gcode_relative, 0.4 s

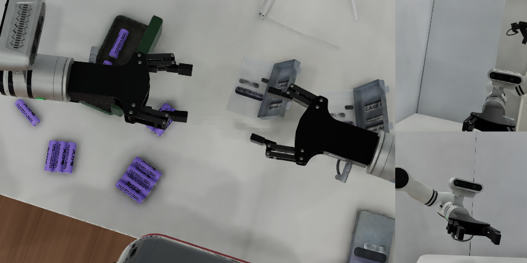R 328 -16 193, 8 99 -9, 100 -7 6, 59. L 320 107 221, 18 -98 -5, -97 -18 15, 59. Camera 96 16 1017, 22 6 -97, 28 -96 0

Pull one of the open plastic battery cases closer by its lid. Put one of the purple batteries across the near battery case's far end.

T1 G91 G1 X4.0 Y-4.4 Z-11.5 A-3.5 B8.6 C-8.3 S59.4
T2 G91 G1 X-17.6 Y7.6 Z-15.5 A8.7 B5.9 C5.3 S59.4
